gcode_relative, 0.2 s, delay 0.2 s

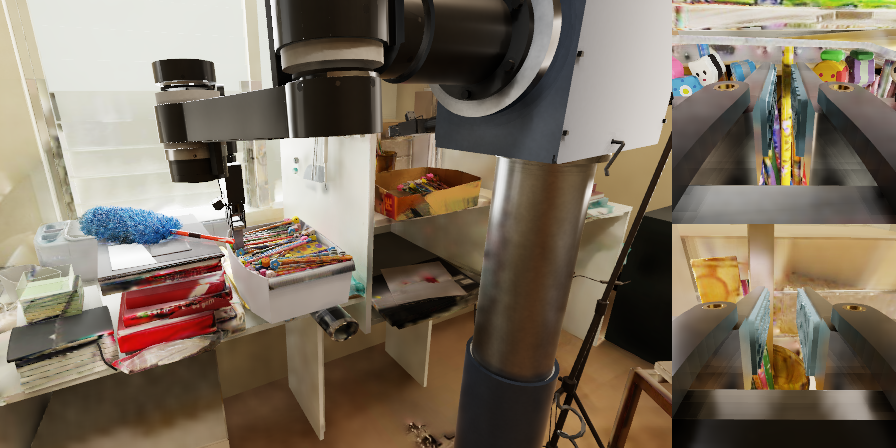R 656 -288 388, 96 -20 -19, -21 -98 1, 17. L 573 294 159, -1 -2 -100, 99 -16 0, 9. Camera -302 599 517, 78 -54 -33, -57 -82 0

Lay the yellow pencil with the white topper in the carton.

T1 G91 G1 X0.0 Y0.0 Z0.0 A0.0 B0.0 C0.0 S16.5
T2 G91 G1 X-0.2 Y0.5 Z0.0 A-0.1 B0.2 C0.1 S11.0
